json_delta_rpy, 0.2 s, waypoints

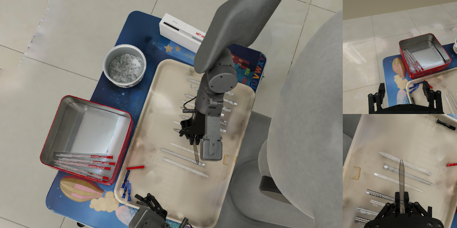R 205 -18 58, 1 42 -91, 91 38 18, 7. L 266 212 233, 82 -14 -55, -18 -98 -2, 70. Camera 182 208 1107, 9 -25 -96, -94 -35 0

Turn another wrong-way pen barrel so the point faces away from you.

{"right": {"position": {"x": -2.8, "y": 1.4, "z": -0.4}, "rotation": {"roll": -2.1, "pitch": 10.8, "yaw": -23.8}, "grip": 0.00}}
